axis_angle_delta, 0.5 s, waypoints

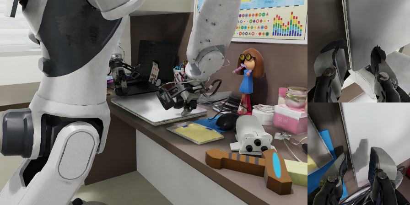R 289 -135 44, 4 51 -86, 5 86 52, 31. L 232 227 45, 2 -54 -84, 2 -84 54, 31. Camera -280 -885 337, 50 82 -27, 86 -52 0

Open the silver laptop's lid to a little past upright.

right position: -6.9 0.2 0.0; rotation: -0.92 0.09 0.38 12.7; gripper: 3.0
left position: -3.0 -0.4 0.2; rotation: 1.00 0.02 -0.03 12.1; gripper: 3.0
